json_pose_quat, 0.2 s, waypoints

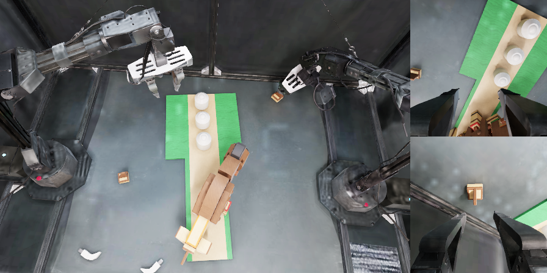R 332 -257 87, 18 19 -97, -70 71 1, 39. L 169 113 252, 0 0 -100, 51 -86 0, 46. Camera -260 -17 867, 44 2 -90, 8 -100 1
{"right": {"position": [0.332, -0.257, 0.087], "rotation": [0.119, -0.377, 0.917, 0.052], "gripper": 0.039}, "left": {"position": [0.169, 0.113, 0.252], "rotation": [0.001, -0.965, -0.262, 0.001], "gripper": 0.046}}

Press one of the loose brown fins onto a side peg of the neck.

{"right": {"position": [0.335, -0.263, 0.082], "rotation": [0.121, -0.370, 0.920, 0.048], "gripper": 0.038}}
